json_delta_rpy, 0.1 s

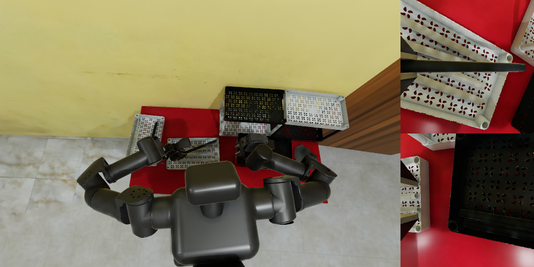R 273 -194 173, 2 26 -97, -100 10 0, 34. L 294 115 125, 11 -42 -90, -95 -30 2, 17. Camera 25 26 1290, 31 -2 -95, -9 -100 -1

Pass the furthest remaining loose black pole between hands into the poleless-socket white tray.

{"left": {"position": {"x": 1.2, "y": 15.2, "z": -1.7}, "rotation": {"roll": 0.6, "pitch": -0.2, "yaw": 2.8}, "grip": 0.00}}
